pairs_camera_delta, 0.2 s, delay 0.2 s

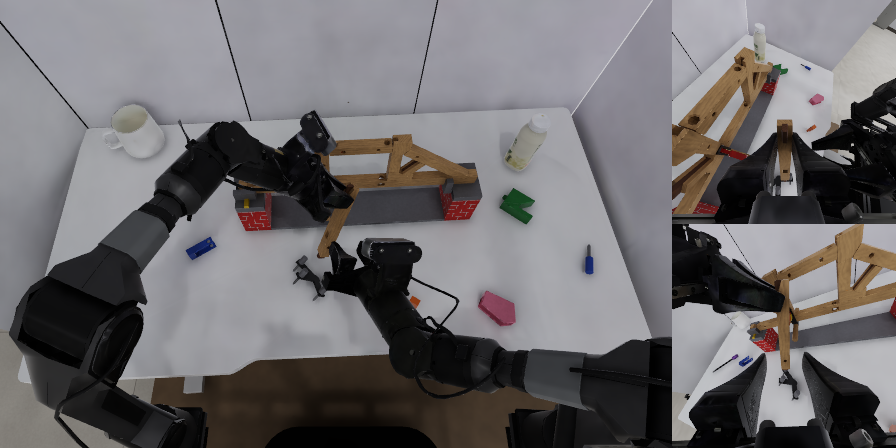R 22 42 688, -39 -55 74, 88 1 48, 44. L 10 -45 685, 73 23 64, 32 71 -63, 18. Camera 834, -2 -44 -90

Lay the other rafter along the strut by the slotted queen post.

R: position x=-7 y=+2 z=+13 rotation rx=+0.6 ry=+2.1 rz=+0.4 grip=-1 | L: grip=-18
